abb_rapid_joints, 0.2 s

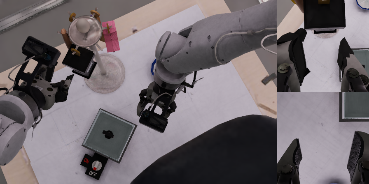R joints 17 -69 -56 -90 -51 -36 -17, 300 -60 180, -36 45 -82, 78 62 0, 59. L joints -40 -42 49 -113 -11 -1 -13, 460 104 382, 43 -56 -71, -80 -60 0, 35. Camera 195 35 1134, 19 -10 -98, -45 -89 0
T_ROB_R: MoveAbsJ [17.4,-69.1,-55.9,-89.8,-50.5,-36.3,-17.2], vmax, fine, tool0;
T_ROB_R: g_MoveTo 59.2;
T_ROB_L: MoveAbsJ [-40.1,-42.2,49.3,-112.8,-10.9,-0.5,-13.2], vmax, fine, tool0;
T_ROB_L: g_MoveTo 34.9;

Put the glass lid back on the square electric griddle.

Stop;
